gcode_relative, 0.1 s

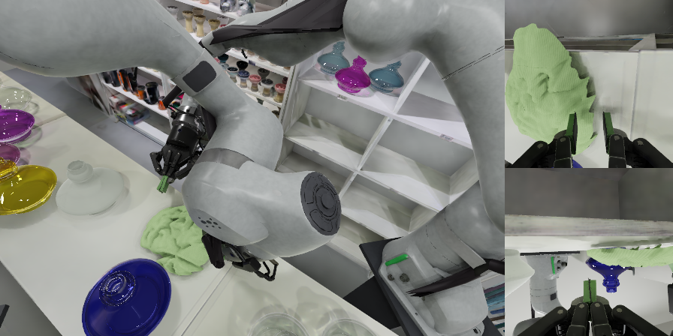R 280 99 59, -83 39 -39, -43 -90 2, 0. L 110 -18 33, 31 30 -90, -64 -64 -43, 34. Camera -112 2 538, 65 -21 -72, -20 -97 10

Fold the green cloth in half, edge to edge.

T1 G91 G1 X-2.6 Y2.0 Z-1.1
T2 G91 G1 X0.9 Y1.0 Z-2.3
